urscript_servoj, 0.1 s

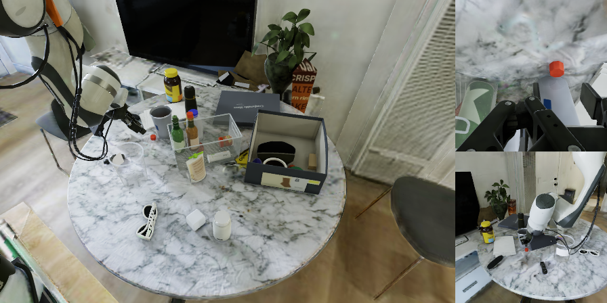R joints 16 38 12 -114 -83 154 118, 566 281 85, 46 -14 -88, 30 95 0, 50. Camera 144 -467 731, 57 43 -70, 61 -79 2
servoj([0.2775, 0.6592, 0.2169, -1.9945, -1.4461, 2.6792, 2.0610])
rq_move(110)

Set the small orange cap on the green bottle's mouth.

servoj([0.2928, 0.7047, 0.2014, -1.9433, -1.4786, 2.6701, 2.0856])
rq_move(109)
